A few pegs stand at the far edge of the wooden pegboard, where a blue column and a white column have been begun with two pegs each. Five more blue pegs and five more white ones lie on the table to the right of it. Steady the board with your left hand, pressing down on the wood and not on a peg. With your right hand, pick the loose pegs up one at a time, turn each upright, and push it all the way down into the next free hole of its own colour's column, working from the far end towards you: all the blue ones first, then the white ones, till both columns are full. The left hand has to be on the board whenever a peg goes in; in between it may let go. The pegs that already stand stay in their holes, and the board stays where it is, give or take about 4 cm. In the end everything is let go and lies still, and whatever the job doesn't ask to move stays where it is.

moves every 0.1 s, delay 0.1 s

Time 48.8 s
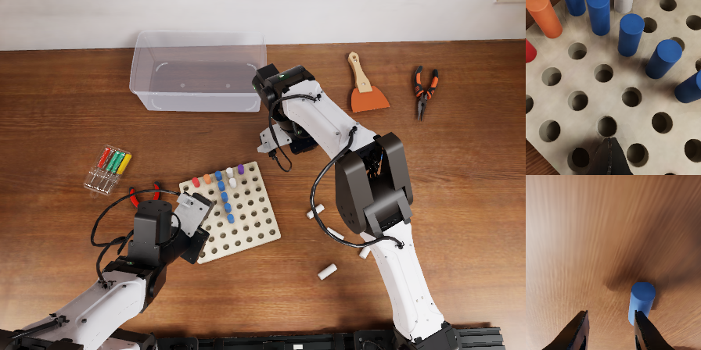C569 R534695343539592508475502597029 L469692295534577553584500445000

R496482513507499502500 L497510491496500502500
R497486509505500502500 L497510491496500502500
R498489505504500502500 L497510491496500502500
R498490504503500502500 L497510491496500502500
R499490502 L497510491496500502500
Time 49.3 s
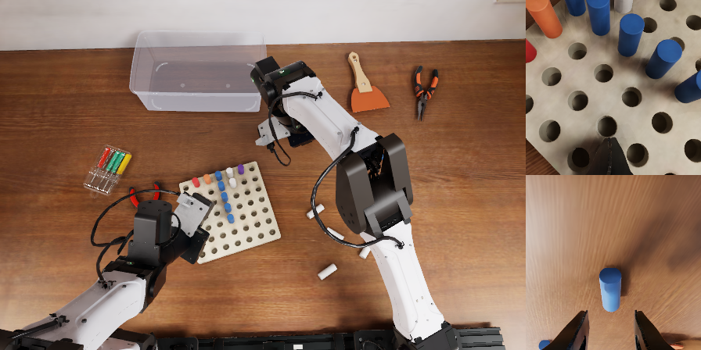C569 R533692347538591515474495597029 L469692295534577553584500445000

R500492500 L497510491496500502500
R500495500 L497510491496500502500
L497510491496500502500
R501502498 L497510491496500502500
R501503498 L497510491496500502500
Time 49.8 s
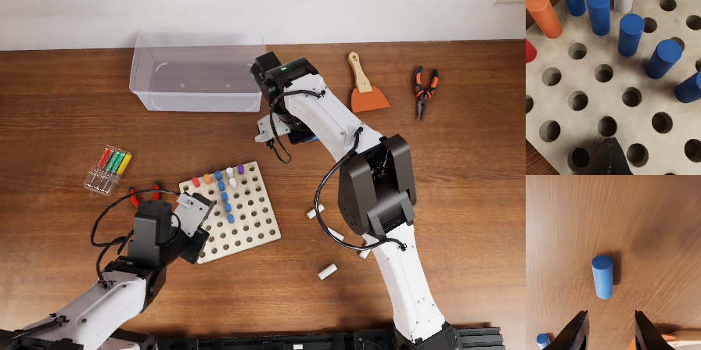C569 R533689348537591516474493596029 L469692295534577553584500445000

R501503498 L497510491496500502500
R501503498 L497510491496500502500
R500503498 L497510491496500502500
R501503498 L497510491496500502500
R500502499 L497510491496500502500
R500502499 L497510491496500502500
L497510491496500502500
L497510491496500502500
R500506499499500499500 L497510491496500502500
R500510499 L497510491496500502500
R501518499497501499500 L497510491496500502500
R502525498496501498500 L497510491496500502500
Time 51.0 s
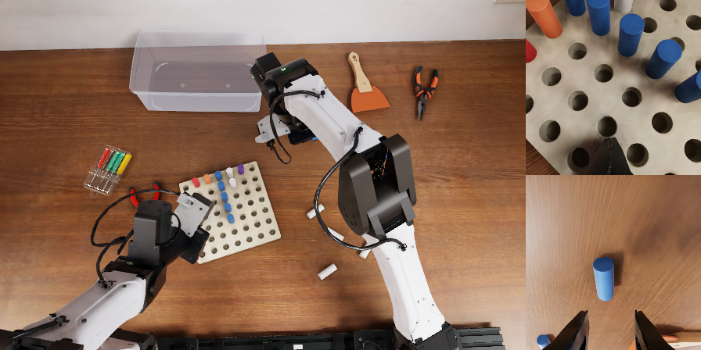C569 R533690348537591516474493596029 L469692295534577553584500445000

R502530498496500498500 L497510491496500502500
R501534498495500497500 L497510491496500502500
R502533495494500497500 L497510491496500502500
R502531495494500497500 L497510491496500502500
R502523496496500498496 L497510491496500502500
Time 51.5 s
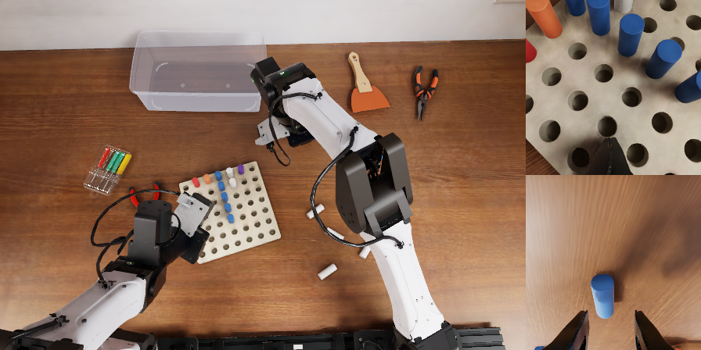C569 R533694348538591515474495596029 L469692295534577553584500445000

R501519497497500498500 L497510491496500502500
R501519497497500498500 L497510491496500502500
R502519496496500498500 L497510491496500502500
R502519496496500498500 L497510491496500502500
R501516497497500498500 L497510491496500502500
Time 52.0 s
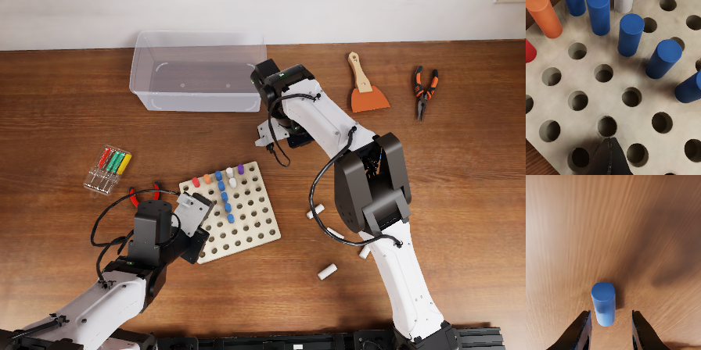C569 R533696348538591514474496597026 L469692295534577554584500445000

R501510498498500499490 L497510491496500502500
R500502500500500500490 L497510491496500502500
R500502500500500500480 L497510491496500502500
R500501500500500500484 L497510491496500502500
R500500500499500500488 L497510491496500502500
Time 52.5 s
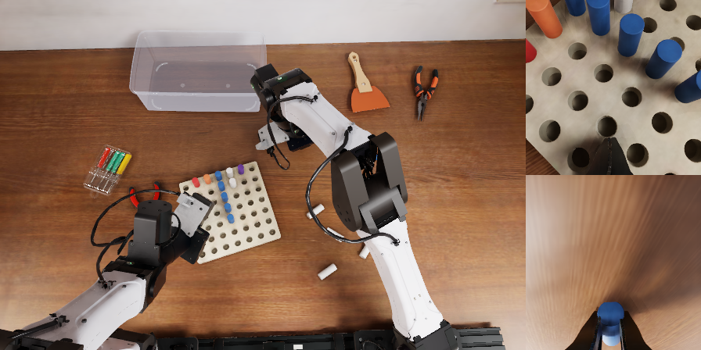C569 R533699347539591513474498597012 L469692295534577554584500445000

R500499500500500500488 L497510491496500502500
R499494498500501501488 L497510491496500502500
R498489496 L497510491496500502500
R494476489498504507490 L497510491496500502500
R490464483497506513490 L497510491496500502500
R481458471497511523490 L497510491496500502500
R474454460498515531490 L497510491496500502500
R469459451498518537490 L497510491496500502500
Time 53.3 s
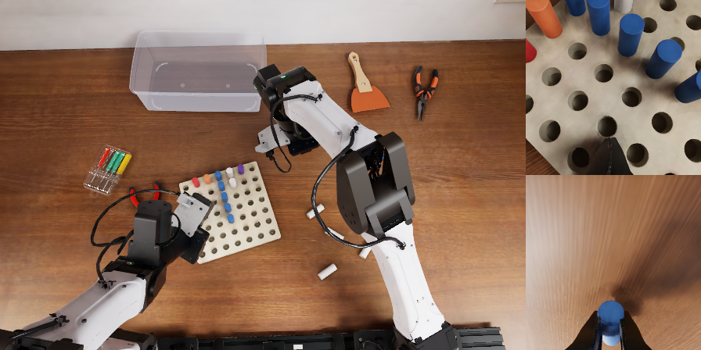C569 R532695339531595504480503598012 L469692295534577554584500445000

R465467446498519539490 L497510491496500502500
R464475441497519540490 L497510491496500502500
R464477439496520541490 L497510491496500502500
R463476438497520541490 L497510491496500502500
R463474438498519541490 L497510491496500502500
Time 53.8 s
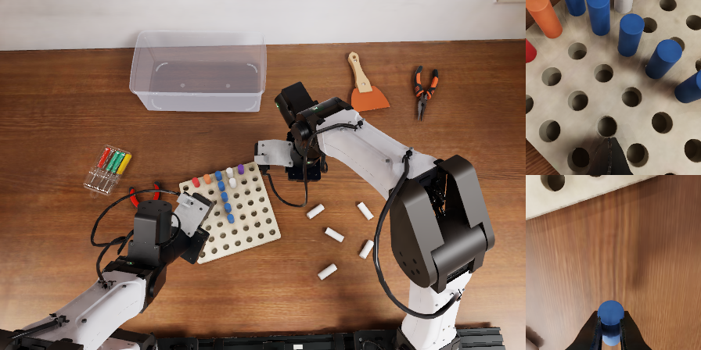C569 R519690317480598506506496600012 L469692295534577554584500445000

R462474436499518541490 L497510491496500502500
R462476433499518540490 L497510491496500502500
R461480436498517538490 L497510491496500502500
R460485440497517536490 L497510491496500502500
R458496458497517532490 L497510491496500502500
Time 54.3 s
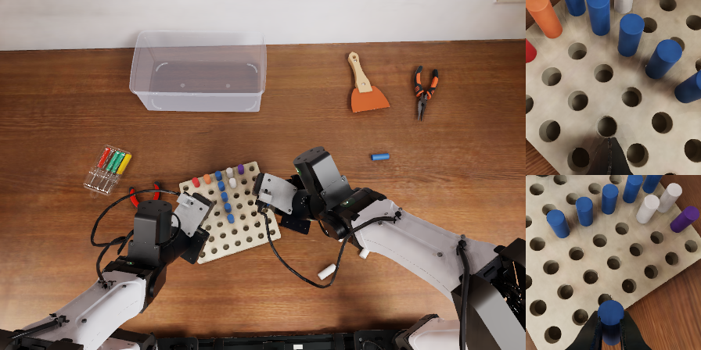C569 R501684296436572526528490596012 L469692295534577554584500445000

R458506473496516527490 L497510491496500502500
R468514487494515518490 L497510491496500502500
R478521491492514510490 L497510491496500502500
R488513496494511505490 L497510491496500502500
R493505498496508503490 L497510491496500502500
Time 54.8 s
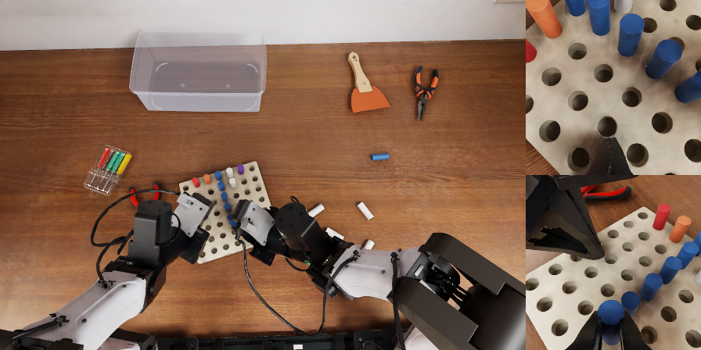C569 R485687289422553534540499592012 L469692295534577554584500445000

R497499500498505502490 L497510491496500502500
R498496500500503502490 L497510491496500502500
R498495500 L497510491496500502500
R498495499 L497510491496500502500
R498496498 L497510491496500502500
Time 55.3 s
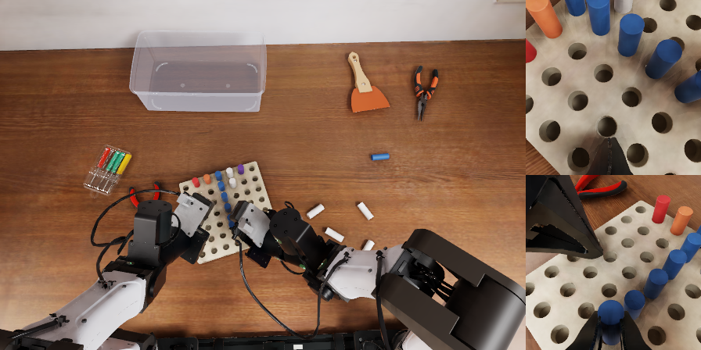C569 R484689290423553537544501590012 L469692295534577554584500445000

R498496498 L497510491496500502500
R499496498 L497510491496500502500
R500497499 L497510491496500502500
R500497500 L497510491496500502500
R499496500 L497510491496500502500
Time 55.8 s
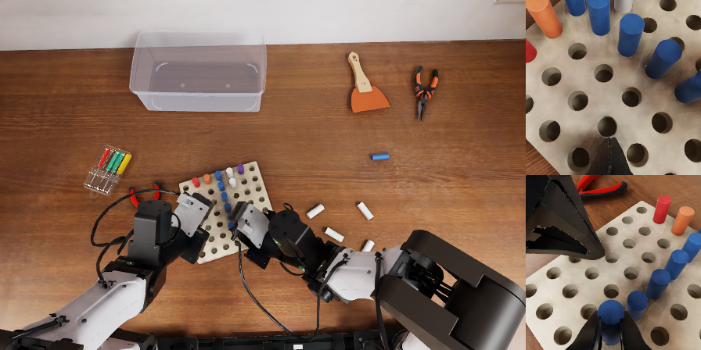C569 R484689289423552537545502590012 L469692295534577554584500445000

R499496500 L497510491496500502500
R499496500 L497510491496500502500
R499496500 L497510491496500502500
R499496501 L497510491496500502500
R500497500 L497510491496500502500
L497510491496500502500
L497510491496500502500
L497510491496500502500
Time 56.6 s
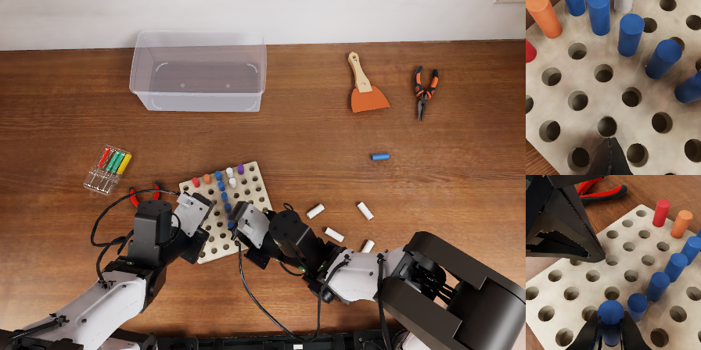C569 R484688289423552538545501589012 L469692295534577554584500445000

L497510491496500502500
R500503500 L497510491495500502500
R500505499499500499490 L497510491496500502500
R501508498 L497509492496500502500
R501511498498500497490 L497510491496500502500
R502514498497500497490 L497510491496500502500
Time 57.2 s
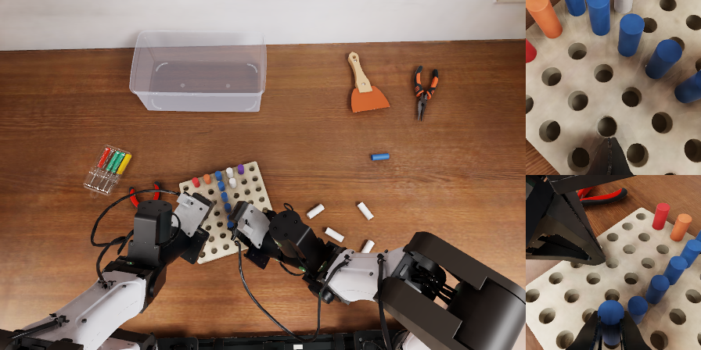C569 R483687289423551538544501590012 L469692295534577554584500445000

R502516498497500497490 L497510491496500502500
R503518498497500496490 L497510491496500502500
R503518497496500496490 L497510491496500502500
R503519498497500496490 L497510491496500502500
R503520498497500496490 L497510491496500502500
R503521498497500496490 L497510491496500502500
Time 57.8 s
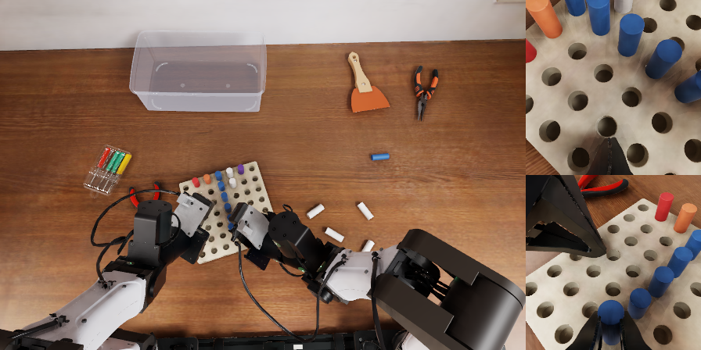C569 R484690289424553537544502590012 L469692295534577554584500445000

R502520498497500497490 L497510491496500502500
R502518498497500497490 L497510491496500502500
R503516498497500497490 L497510491496500502500
R503513498497500497490 L497510491496500502500
R503513498497500497490 L497510491496500502500
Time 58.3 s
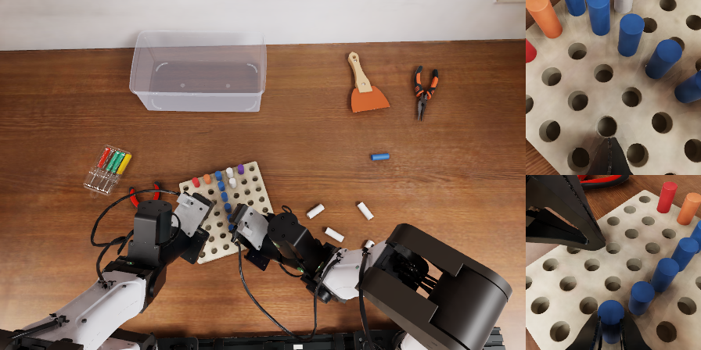C569 R484692289424553537544502590012 L469692295534577554584500445000

R503513498497500497490 L497510491496500502500
R503513498497500497490 L497510491496500502500
R503512498497500497490 L497510491496500502500
R503510498498500497490 L497510491496500502500
R503508499 L496510491496500502500
R503507499 L497510491496500502500
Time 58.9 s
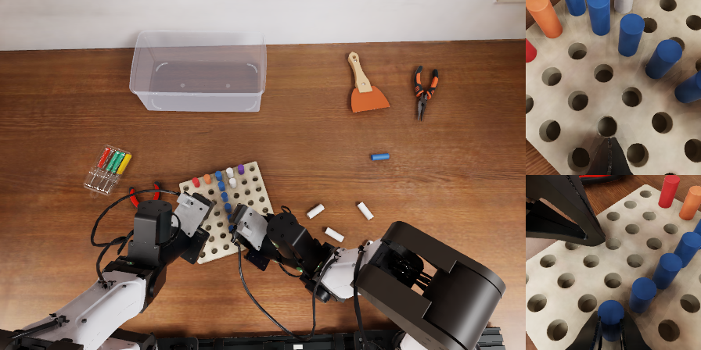C569 R484693289424554536545502590012 L469692295534577553584500445000

R502506499 L497510491496500502500
R502506499 L497510491496500502500
R502505499 L496510491496499502500
R501505499 L496510491496499502500
R501505499 L497510491496500502500
R501504499 L497510491496500502500
R502505499 L497510491496500502500
R502504499 L496510491496499502500
R502505499 L496510491496499502500
R502504499 L497510491496500502500
R502504499 L496510491496500502500
R502504499 L496510491496499502500
R501503499499500500514 L497510491496500502500
R501501500500500500514 L496510491496500502500
R505497497500500500510 L497510491496500502500
R507485497 L497510491496500502500
R519470494500499499500 L496510491496499502500
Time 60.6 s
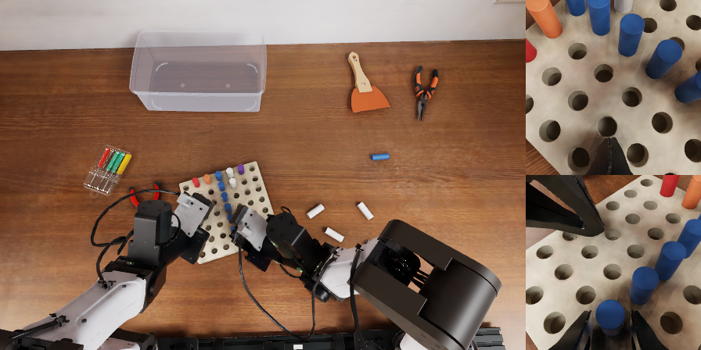C569 R485695288426557536545503589024 L469692295534577553584500445000

R528454493499497497500 L496510491496500502500
R540451510499493493500 L497510491496500502500
R543451530501488492500 L497510491496500502500
R542457547502482488500 L497510491496500502500
R537458555505475487500 L497510491496500502500
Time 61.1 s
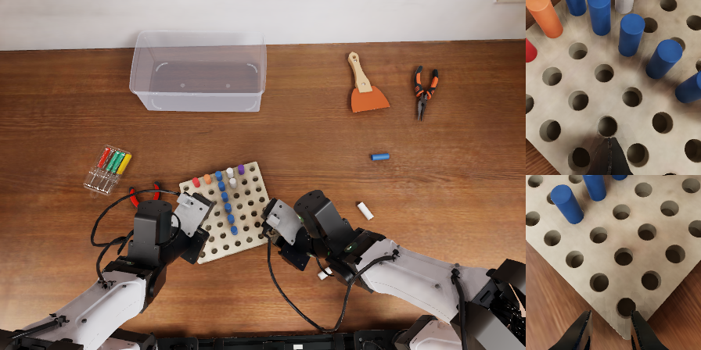C569 R509693286445581520547511587024 L469692295534577553584500445000

R538463559507471484505 L497510491496500502500
R543473560508470480505 L496510491496500502500
R548479562509470477500 L496510492496499502500
R554483566511472474500 L497510491496500502500
R560487567512473470500 L497510491496500502500
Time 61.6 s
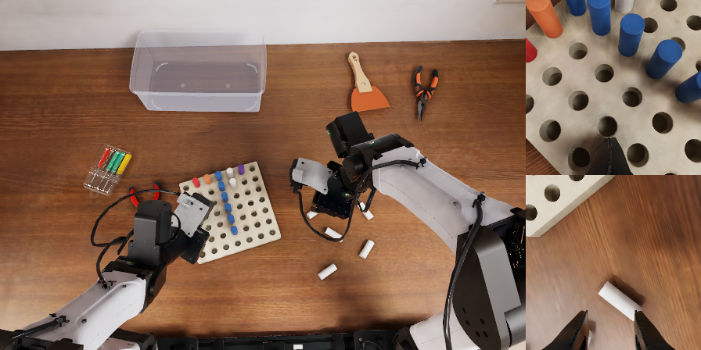C569 R535686304475596492525514596029 L469692295534577553584500445000

R565488566512474467500 L497510491496500502500
R569490565511475465500 L496510491496499502500
R572490564511476464500 L496510491496500502500
R565497557511479466500 L497510491496500502500
R559502549511481468500 L497510491496500502500
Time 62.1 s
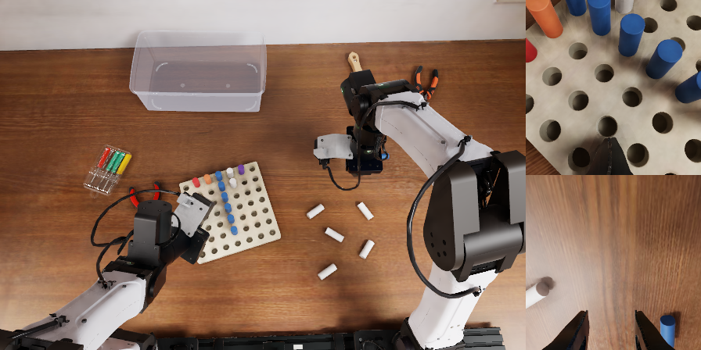C569 R562689324518598493501507600029 L469692295534577553584500445000

R541501537509485475500 L497510491496500502500
R528495530509489482500 L496510491496500502500
R516488524508493490500 L496510491496500502500
R509485521508496495500 L497510491496500502500
R505486518508498497500 L497510491496500502500
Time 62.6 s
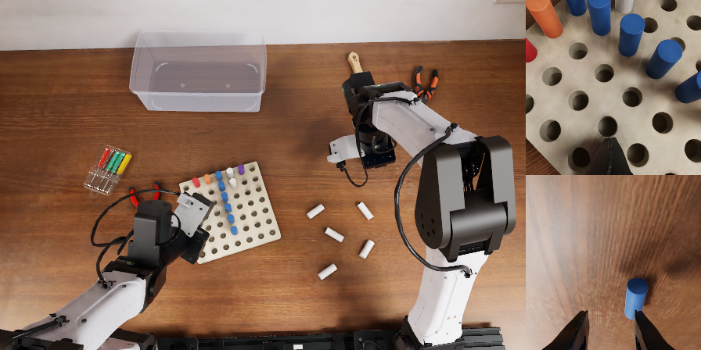C569 R573693329539592498490506599029 L469692295534577553584500445000

R503487518508498499500 L497510491496500502500
R502487517508499499500 L496510491496499502500
R502487517508499500500 L497510491496500502500
R502487514506499500500 L497510491496500502500
R501489511505499500500 L496510491496499502500
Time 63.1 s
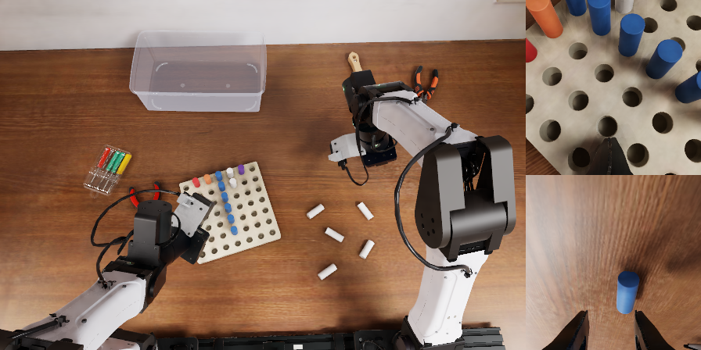C569 R574692332540592502489503599029 L469692295534577553584500445000

R500490507504499500500 L496510491496499502500
R499493504 L497510491496500502500
R499493502 L497510491496500502500
R499493502 L496510491496500502500
R499494502 L497510491496500502500
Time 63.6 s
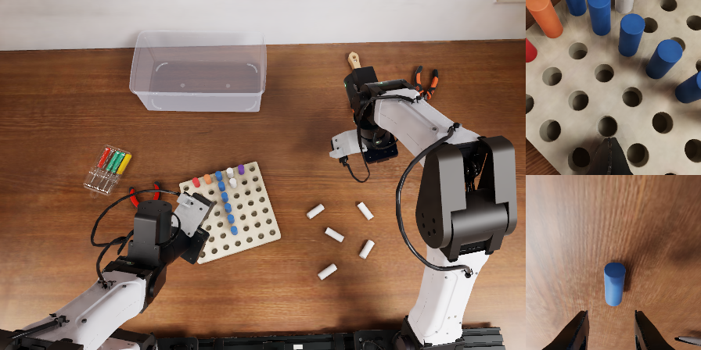C569 R574690334540591504488501599029 L469692295534577553584500445000

R499497501 L497510492496500502500
L497510491496500502500
L497509492496500502500
L497509492496500502500
R500506500499501500500 L497510491496500502500
R501511500 L497509492496499502500
R501519500498502500500 L496510491496500502500
R502527498496503500500 L497510491496500502500
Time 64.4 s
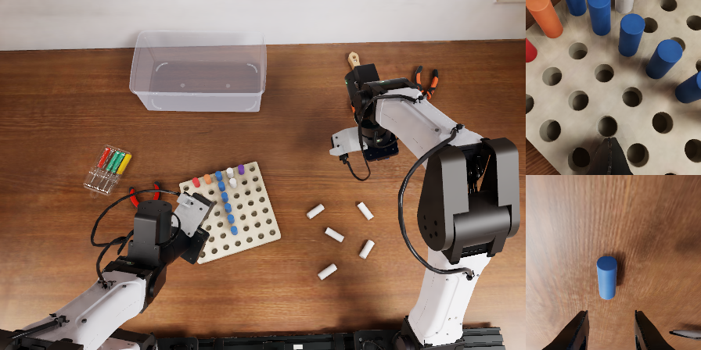C569 R574690335540591507488498599029 L469692295534577553584500445000

R502532495494503499500 L497510491496500502500
R502535493493503499500 L496510491496500502500
R502530494494503499500 L496510491496499502500
R502524495495503500500 L497510491496500502500
R502520495496503500496 L497510491495500502500
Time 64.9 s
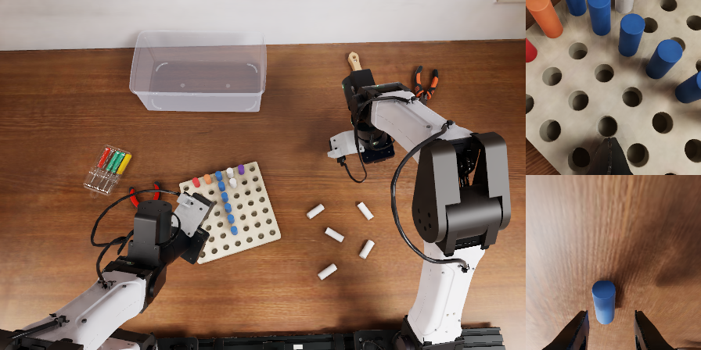C569 R574695335541591504489501599029 L469692295534577553584500445000

R502517496497502500500 L496510491496499502500
R502517496496502500500 L497509492496500502500
R502517494496502500500 L497510491496500502500
R502517494495502500500 L497510492496500502500
R501514494496502500500 L496510491496499502500
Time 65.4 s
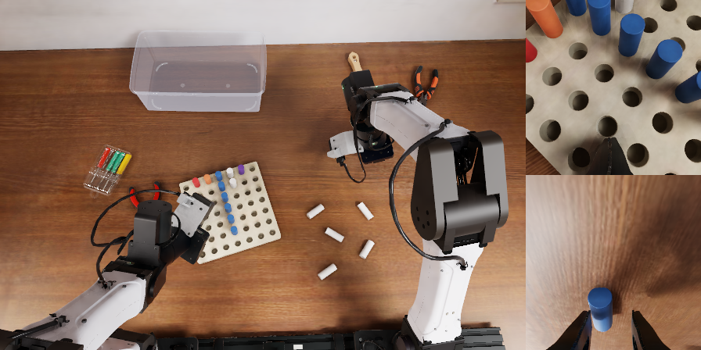C569 R574697335541591503490502599026 L469692295534577553584500445000

R500508496498501500490 L496509491496499502500
R499503498499501500490 L497510491496500502500
R499502497499500500480 L497510491496500502500
R499502498499500500484 L496510491496500502500
R499501498499500500489 L497510491496500502500
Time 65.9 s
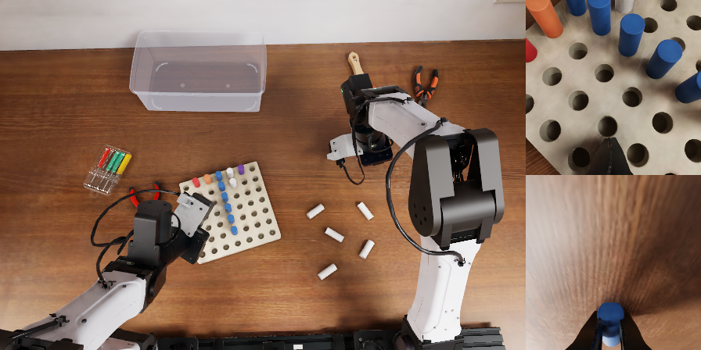C569 R575699334541591501491503600012 L469692295534577553584500445000

R499500498499500500489 L497510491496500502500
R497494497499500501489 L497510491496500502500
R495488496499500502490 L497510491496500502500
R485474489500502508490 L497510491496500502500
R475460486502505514490 L496510491496499502500
R458457477504509523490 L497510491496500502500
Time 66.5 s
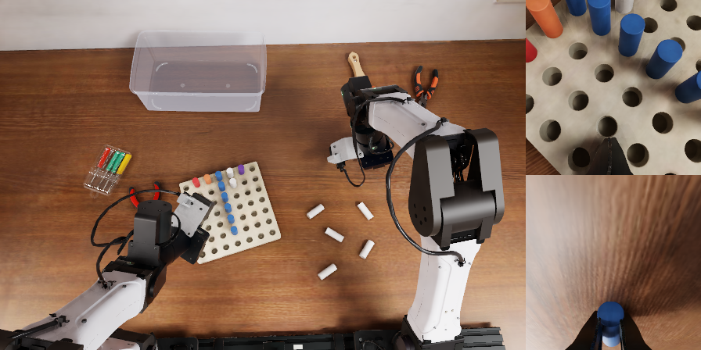C569 R573697329538592493494510599012 L469692295534577553584500445000

R442459470506512530490 L497510491496500502500
R431472457504513535490 L496510491496500502500
R427483448502514538490 L497510491496500502500
R426487447503515540490 L497510491496500502500
R426484447504515541490 L497510491496500502500
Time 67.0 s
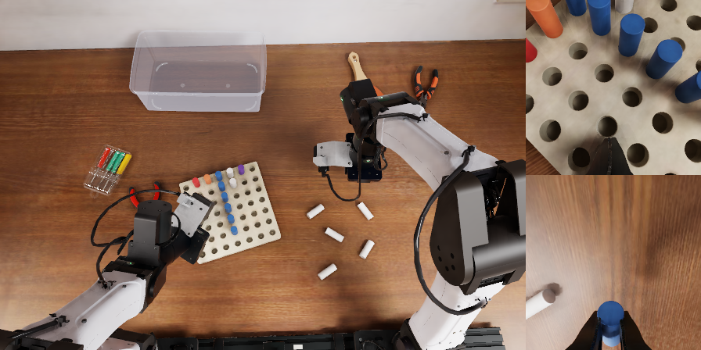C569 R553689316504600497507503600012 L469692295534577553584500445000

R426482446504515541490 L497510491496500502500
R426481445503515541490 L496510491496500502500
R428481443503515541490 L497510491496500502500
R431482440502515540490 L497510491496500502500
R434484440501515538490 L497510491496500502500
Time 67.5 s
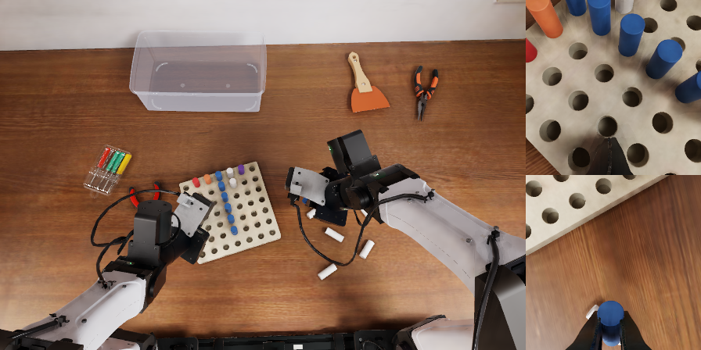C569 R520686298451585519525492596012 L469692295534577553584500445000

R437488441500515536490 L497510491496500502500
R442500455497515530490 L496510491496499502500
R449511471496516524490 L496510491496500502500
R463521487495515516490 L497510491496500502500
R475526493495514509490 L497510491496500502500
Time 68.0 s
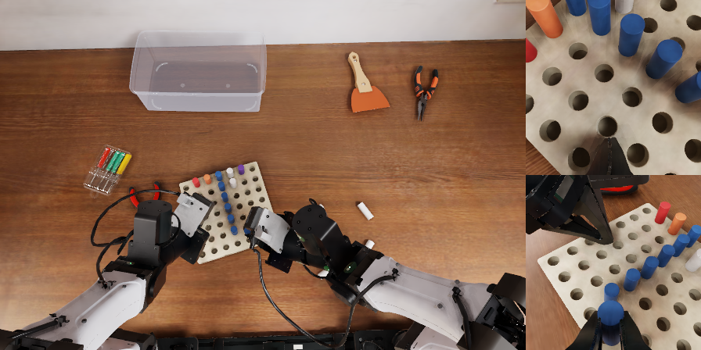C569 R489683283421552532537497593012 L469692295534577553584500445000

R489519497496511503490 L497510491496500502500
R495510497497508501490 L496510491495500502500
R499500500500505501490 L497510491496500502500
R499496501501503502490 L497509492496500502500
R499494501502502502490 L497510491496500502500
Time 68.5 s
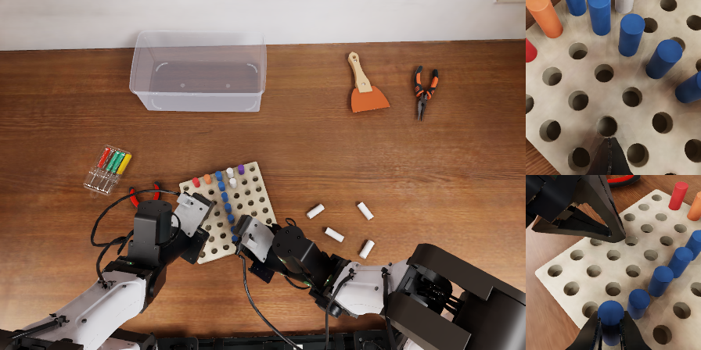C569 R486689283424553536544503590012 L469692295534577553584500445000

R498494500 L497509492496500502500
R499494499 L497510491496500502500
R498494499 L497510491496500502500
R499496499 L496510491496500502500
R500496499 L496510491496500502500
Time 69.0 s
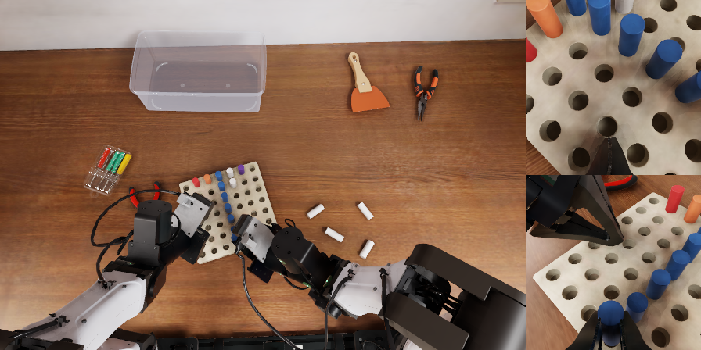C569 R485688283424552538546502589012 L469692295534577553584500445000

R501497499 L497510491496500502500
R501498499 L497510491496500502500
R501498499 L497510491496500502500
R500497499 L497510491496500502500
R500497499 L497510491496500502500
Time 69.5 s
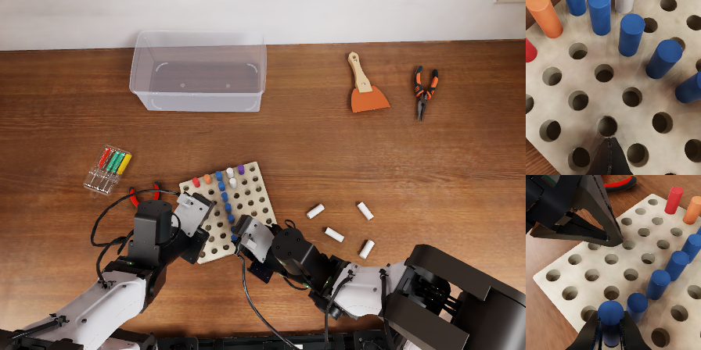C569 R485688283424552538546502589012 L469692295534577553584500445000

R500498500 L497510491496500502500
L497510491496500502500
L496510491496500502500
L497510491496500502500
R501503500499500499490 L497510491496500502500
R502505499 L497510491496500502500
R502507499498500498490 L497510491496500502500
R503509499498500497490 L497510491496500502500
R503511499498500497490 L497510491496500502500
R503513499498500496490 L497510491496500502500
R503515498497500496490 L496510491496500502500
R504517498497500495490 L497510491496500502500
R504519498497500495490 L497510491496500502500
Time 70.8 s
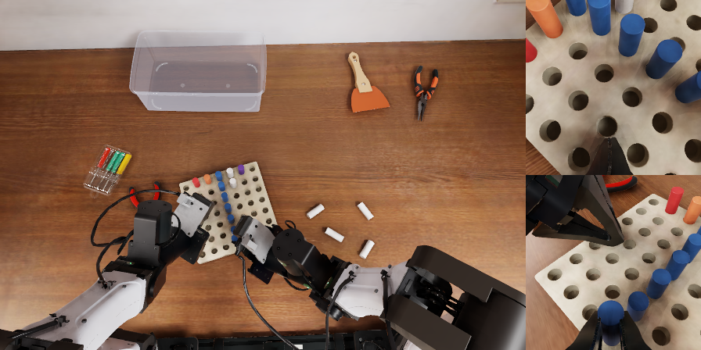C569 R486689282424552538546502589012 L469692295534577553584500445000

R504520498497500496490 L497510491496500502500
R503520498497500496490 L497510491496500502500
R503519499498500496490 L497510491496500502500
R503518499497500496490 L497510491496500502500
R504517498497500496490 L496510491496500502500
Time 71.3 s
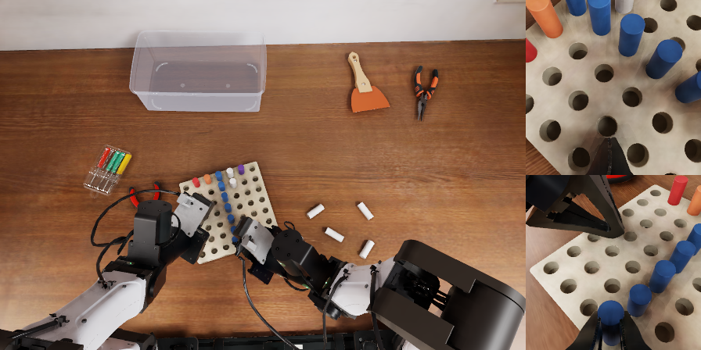C569 R486691282424553538546502589012 L469692295534577553584500445000

R504516498497500496490 L496510491496500502500
R504515497497500496490 L497510491496500502500
R504515497497500496490 L497510491496500502500
R504514497497500496490 L497510491496500502500
R504513497497500496490 L496510491496499502500
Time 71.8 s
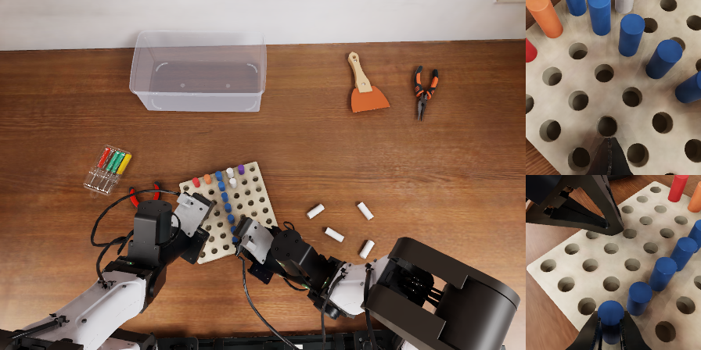C569 R486693283425554538546502589012 L469692295535577553584500445000

R504510497498500497490 L496510492496499502500
R504508498498500497490 L496510491496499502500
R503507498498499498490 L496510492496499502500
R503506498 L496510492496499502500
R503505498 L496510492496499502500
R503505498 L496509492496499502500
R502504498 L496509492496499502500
R502504498 L496510492496499502500
R502504498 L496510492496499502500
R502504498 L496510492496499502500
R502504498 L496510492496499502500
R502504498 L496510492496499502500
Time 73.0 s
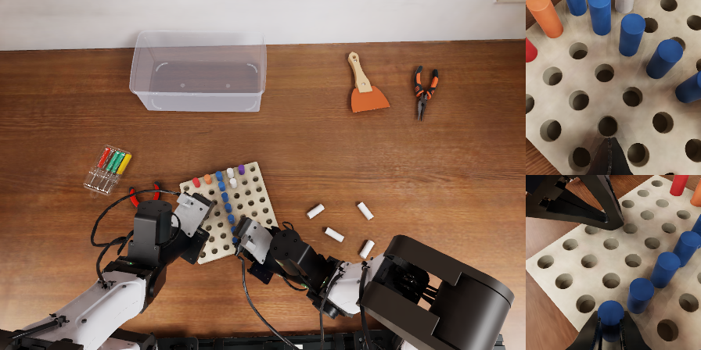C569 R486694283425554538546502589012 L469692295535577553584500445000

R502504497 L496509492496499502500
R502504498 L496509492496499502500
R501503498500500499514 L496510492496499502500
R501501499500500500514 L496509492496499502500
R503498499500500500510 L496510491496499502500
R502491499 L496510492496499502500
R507483496500498500500 L496510492496499502500
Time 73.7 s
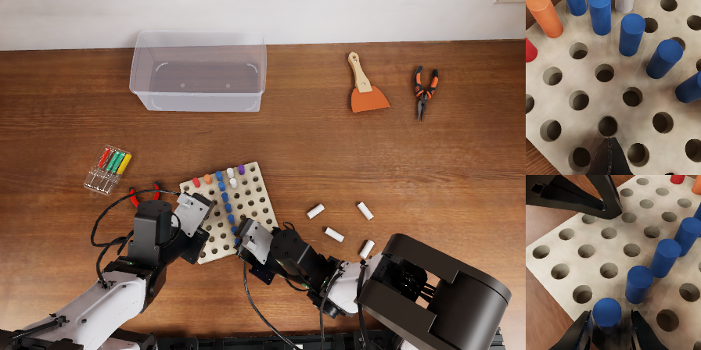C569 R487695282426557537546503589024 L469692295535577553584500445000

R511476494499495498500 L496510492496499502500
R513466495498489493500 L496510492496499502500
R511457497498484490500 L496509492496499502500
R510453507500478488500 L496509492496499502500
R499442523505473491500 L496510492496500502500
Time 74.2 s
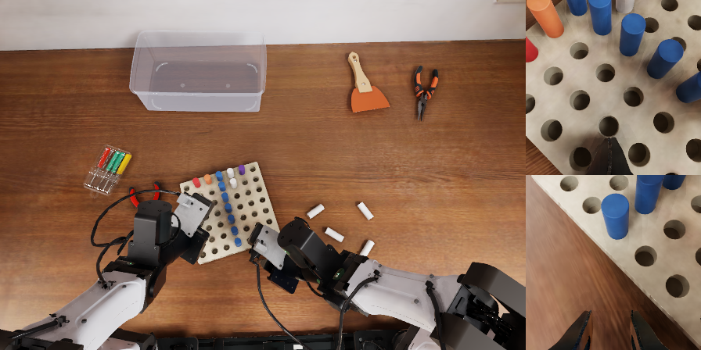C569 R502697273443581516540510591024 L469692295535577553584500445000

R496444535510469492505 L496510492496500502500
R498454539512466491505 L496510492496499502500
R503468540513465487500 L496509492496499502500
R508476541513465484500 L496509492496499502500
R511479545517465483500 L496510492496499502500
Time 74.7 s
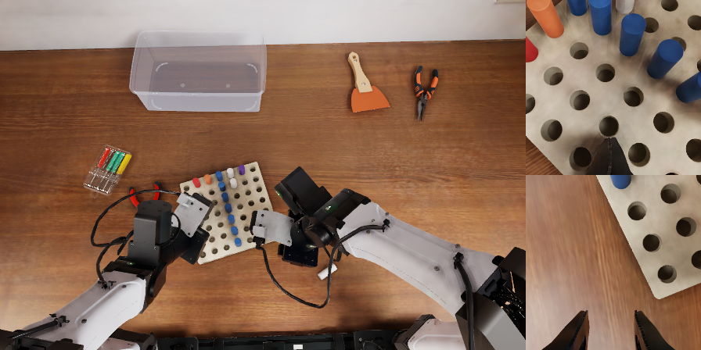C569 R514688277470595489510515598029 L469692295535577553584500445000

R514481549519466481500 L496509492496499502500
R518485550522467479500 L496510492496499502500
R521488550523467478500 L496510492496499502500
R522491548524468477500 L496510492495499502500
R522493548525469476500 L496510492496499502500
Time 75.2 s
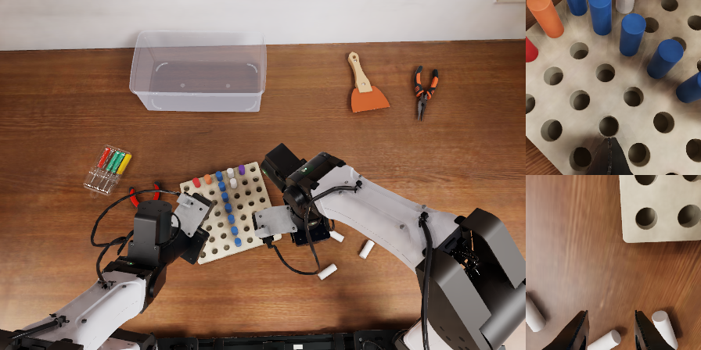C569 R527689288509599492471510595029 L469692295535577553584500445000

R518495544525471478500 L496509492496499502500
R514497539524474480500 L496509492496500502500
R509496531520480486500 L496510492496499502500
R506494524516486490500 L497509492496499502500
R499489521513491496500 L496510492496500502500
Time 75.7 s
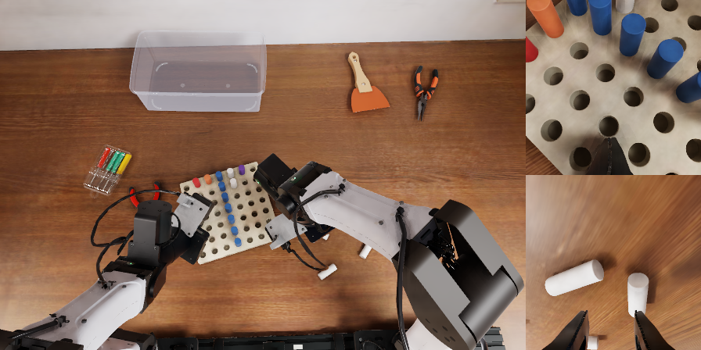C569 R536692296531594513448506585029 L469692295535577553584500445000

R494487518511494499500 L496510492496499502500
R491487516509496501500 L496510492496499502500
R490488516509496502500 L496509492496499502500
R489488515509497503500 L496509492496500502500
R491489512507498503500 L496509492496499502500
